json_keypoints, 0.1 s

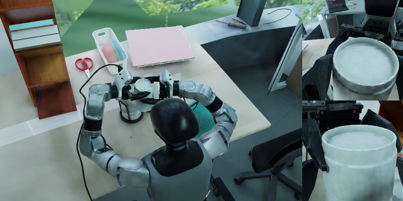R 294 -8 283, 37 93 -1, 93 -37 7, 84. L 291 -15 308, 1 -98 -18, -100 0 -7, 62. Camera -391 246 1117, 58 -25 -77, -38 -92 1
{"right": {"points": [249.4, -119.5, 284.6, 245.5, 11.2, 279.4, 342.1, -27.1, 287.1]}, "left": {"points": [289.7, 103.1, 329.5, 250.4, -14.9, 304.9, 332.1, -14.8, 310.4]}}

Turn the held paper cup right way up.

{"right": {"points": [249.5, -119.4, 284.9, 245.8, 11.3, 279.7, 342.3, -27.2, 287.5]}, "left": {"points": [289.7, 103.0, 329.6, 255.7, -14.9, 305.3, 326.8, -14.9, 310.1]}}
